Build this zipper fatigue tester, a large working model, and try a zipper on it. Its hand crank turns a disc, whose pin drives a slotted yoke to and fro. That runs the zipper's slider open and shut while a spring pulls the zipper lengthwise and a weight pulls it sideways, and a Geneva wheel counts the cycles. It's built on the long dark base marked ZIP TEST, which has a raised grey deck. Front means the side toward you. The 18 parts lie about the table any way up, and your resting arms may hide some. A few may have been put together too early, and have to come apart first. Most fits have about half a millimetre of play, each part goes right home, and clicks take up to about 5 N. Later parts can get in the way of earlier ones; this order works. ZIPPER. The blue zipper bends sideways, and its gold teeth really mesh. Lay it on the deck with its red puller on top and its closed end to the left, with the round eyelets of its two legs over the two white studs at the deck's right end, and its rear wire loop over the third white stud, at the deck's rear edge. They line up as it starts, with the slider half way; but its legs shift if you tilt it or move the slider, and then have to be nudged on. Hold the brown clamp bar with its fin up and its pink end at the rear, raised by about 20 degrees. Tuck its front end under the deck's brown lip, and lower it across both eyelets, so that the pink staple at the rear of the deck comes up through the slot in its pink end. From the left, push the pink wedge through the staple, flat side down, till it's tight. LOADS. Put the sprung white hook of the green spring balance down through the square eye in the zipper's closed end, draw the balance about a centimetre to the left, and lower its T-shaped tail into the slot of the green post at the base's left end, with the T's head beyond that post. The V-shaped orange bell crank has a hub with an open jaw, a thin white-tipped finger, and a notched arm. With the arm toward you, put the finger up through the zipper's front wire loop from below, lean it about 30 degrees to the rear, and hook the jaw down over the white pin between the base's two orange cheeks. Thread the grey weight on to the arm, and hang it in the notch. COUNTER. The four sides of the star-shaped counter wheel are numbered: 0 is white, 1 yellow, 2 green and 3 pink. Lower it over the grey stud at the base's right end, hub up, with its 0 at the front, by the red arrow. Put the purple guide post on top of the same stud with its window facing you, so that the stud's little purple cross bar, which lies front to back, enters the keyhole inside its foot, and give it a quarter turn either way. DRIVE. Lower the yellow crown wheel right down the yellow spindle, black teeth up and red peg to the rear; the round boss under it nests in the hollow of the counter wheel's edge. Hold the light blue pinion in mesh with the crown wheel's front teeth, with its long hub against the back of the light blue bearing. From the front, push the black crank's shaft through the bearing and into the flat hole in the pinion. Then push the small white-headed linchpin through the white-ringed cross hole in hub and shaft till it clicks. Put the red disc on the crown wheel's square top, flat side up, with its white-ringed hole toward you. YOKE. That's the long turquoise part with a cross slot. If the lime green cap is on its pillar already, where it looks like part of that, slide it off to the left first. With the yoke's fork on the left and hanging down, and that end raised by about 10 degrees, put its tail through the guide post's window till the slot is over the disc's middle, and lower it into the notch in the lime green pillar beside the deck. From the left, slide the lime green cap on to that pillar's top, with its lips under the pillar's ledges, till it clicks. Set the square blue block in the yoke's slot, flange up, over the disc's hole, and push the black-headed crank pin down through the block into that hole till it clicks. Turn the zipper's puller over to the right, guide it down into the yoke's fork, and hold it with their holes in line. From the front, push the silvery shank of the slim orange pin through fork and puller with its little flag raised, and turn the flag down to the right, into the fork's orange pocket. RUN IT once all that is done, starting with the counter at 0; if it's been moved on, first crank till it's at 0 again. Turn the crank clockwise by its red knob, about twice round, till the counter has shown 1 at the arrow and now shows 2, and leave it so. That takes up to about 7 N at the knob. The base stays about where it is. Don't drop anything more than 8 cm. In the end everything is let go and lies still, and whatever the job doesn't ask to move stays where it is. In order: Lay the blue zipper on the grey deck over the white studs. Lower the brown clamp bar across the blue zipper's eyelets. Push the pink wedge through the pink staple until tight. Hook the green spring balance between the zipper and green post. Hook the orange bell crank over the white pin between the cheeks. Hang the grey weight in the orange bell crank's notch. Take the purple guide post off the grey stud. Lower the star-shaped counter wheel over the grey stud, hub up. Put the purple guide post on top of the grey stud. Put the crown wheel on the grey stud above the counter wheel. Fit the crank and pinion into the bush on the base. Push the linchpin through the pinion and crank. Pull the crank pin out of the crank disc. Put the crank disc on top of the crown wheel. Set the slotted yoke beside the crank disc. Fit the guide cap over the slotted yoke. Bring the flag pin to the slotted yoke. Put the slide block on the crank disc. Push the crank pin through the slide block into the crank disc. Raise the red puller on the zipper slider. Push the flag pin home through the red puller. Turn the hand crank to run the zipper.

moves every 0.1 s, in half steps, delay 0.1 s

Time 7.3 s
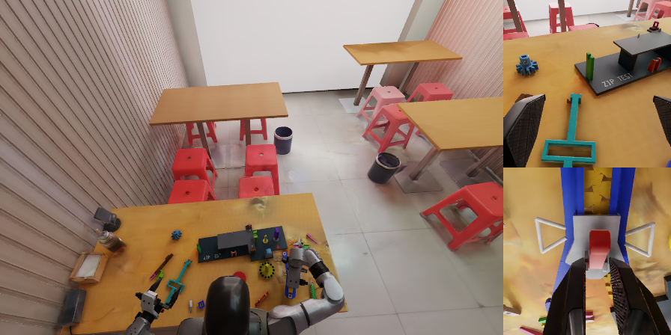C548 R536761327500600499402500520016e558705292 L410735308531525592595498469082e429744244

hold
R498500500500510500490
R496502498500520500490
R494504498500532500490
R494504496500540500490
R492506497502544500490
